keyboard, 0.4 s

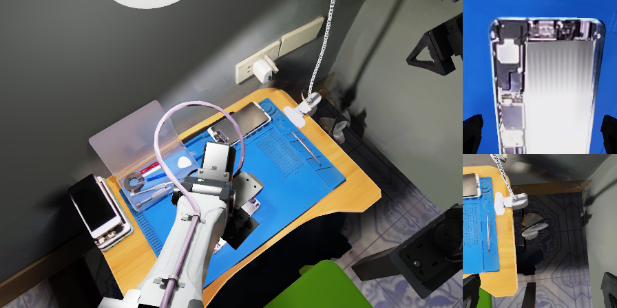R 336 401 385, -24 88 41, 85 -2 53, 90. L -12 681 178, 12 98 15, 72 2 -69, 90. Camera 707, 0 90 43, 100 0 0

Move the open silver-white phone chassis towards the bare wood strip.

L> f2 s1
